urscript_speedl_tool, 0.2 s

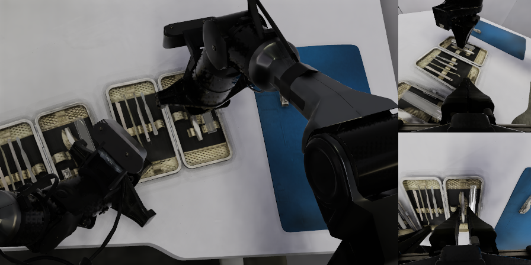R 182 820 344, 0 100 0, 95 0 32, 13. L 106 834 248, 61 61 50, 69 -11 -71, 0. Camera 851, 21 92 34, 97 -22 0

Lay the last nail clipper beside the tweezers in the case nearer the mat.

speedl(in_tool([-0.002, 0.001, -0.022, 0.00, 0.00, 0.00]), a=5) # right
rq_move(201) # right
speedl(in_tool([-0.001, -0.001, 0.000, 0.00, 0.00, 0.00]), a=5) # left
rq_move(255) # left
